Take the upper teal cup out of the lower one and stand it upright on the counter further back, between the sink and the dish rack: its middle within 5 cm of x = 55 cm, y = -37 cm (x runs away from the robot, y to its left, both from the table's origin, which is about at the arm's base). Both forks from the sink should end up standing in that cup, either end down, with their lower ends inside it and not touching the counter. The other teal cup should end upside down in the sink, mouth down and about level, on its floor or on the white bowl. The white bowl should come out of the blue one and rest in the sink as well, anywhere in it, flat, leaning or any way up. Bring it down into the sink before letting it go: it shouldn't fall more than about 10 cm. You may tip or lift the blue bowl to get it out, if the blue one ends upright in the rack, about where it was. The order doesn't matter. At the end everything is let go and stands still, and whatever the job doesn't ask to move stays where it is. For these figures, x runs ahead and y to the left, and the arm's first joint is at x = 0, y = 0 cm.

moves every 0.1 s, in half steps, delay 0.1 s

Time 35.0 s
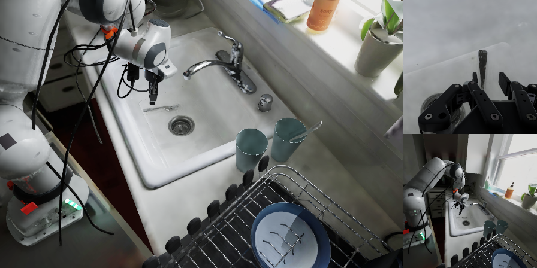C555 R446719448479597490486507599041e439564384

R505496497
R505496495
R503496494
R501496496
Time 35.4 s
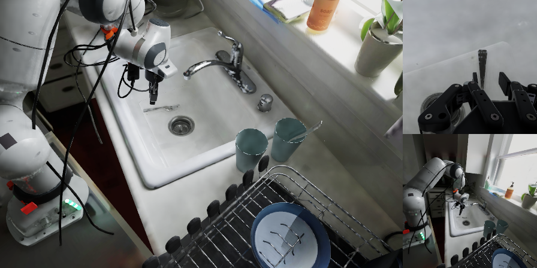C555 R447719448480597490486507599041e439564384

R500496498
R500496498
R500496498
R500496498
R501496496
R499496496
R499498496
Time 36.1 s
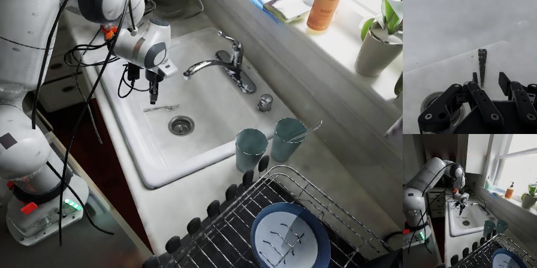C555 R447719448480598490486507599041e439564384

R497498495
R497500495
R497500495
hold
hold
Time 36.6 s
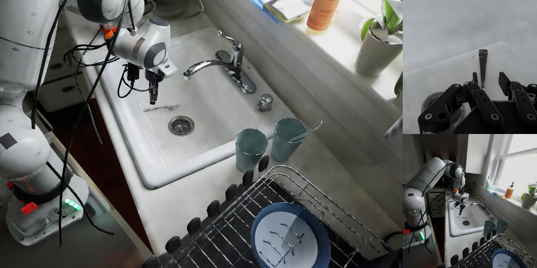C555 R447718448480598490486507599041e438564384

hold
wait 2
R498512500502500500492
R496526499504500501492
R492544497506498501494
